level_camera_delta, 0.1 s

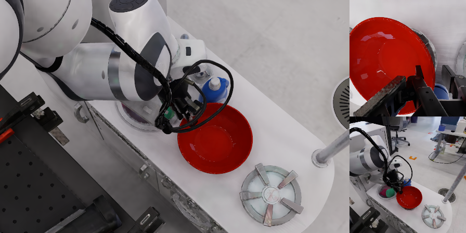R 26 964 337, 28 92 -27, -68 39 62, 32. Camera 1036, 0 94 33, 100 0 0

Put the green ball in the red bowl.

R503496502501499500499
